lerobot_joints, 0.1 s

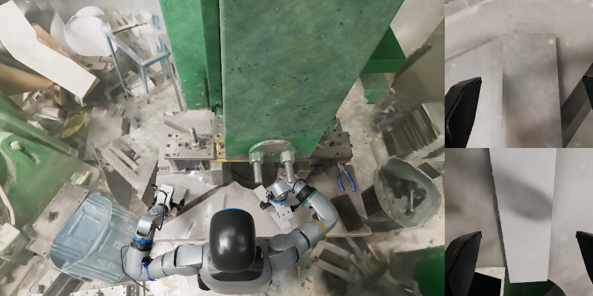R joints -60 -66 47 -11 -17 -73 80, 212 -155 39, 4 3 -100, -44 90 1, 73. L joints 9 65 36 -36 -75 75 -1, 244 229 52, 66 -24 -71, -34 -94 0, 77. Camera -84 21 1053, 48 1 -88, -3 -100 -2
{"right_j1.pos": -60.3, "right_j2.pos": -65.7, "right_j3.pos": 47.4, "right_j4.pos": -10.8, "right_j5.pos": -17.1, "right_j6.pos": -72.9, "right_j7.pos": 79.9, "right_grip.pos": 89, "left_j1.pos": 8.5, "left_j2.pos": 65.1, "left_j3.pos": 35.7, "left_j4.pos": -36.3, "left_j5.pos": -75.3, "left_j6.pos": 75.1, "left_j7.pos": -1.0, "left_grip.pos": 95}

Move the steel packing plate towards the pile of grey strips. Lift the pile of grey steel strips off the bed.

{"right_j1.pos": -61.2, "right_j2.pos": -65.3, "right_j3.pos": 47.3, "right_j4.pos": -11.3, "right_j5.pos": -18.5, "right_j6.pos": -75.5, "right_j7.pos": 79.4, "right_grip.pos": 85, "left_j1.pos": 8.3, "left_j2.pos": 65.0, "left_j3.pos": 35.3, "left_j4.pos": -35.7, "left_j5.pos": -75.8, "left_j6.pos": 74.3, "left_j7.pos": -0.8, "left_grip.pos": 94}
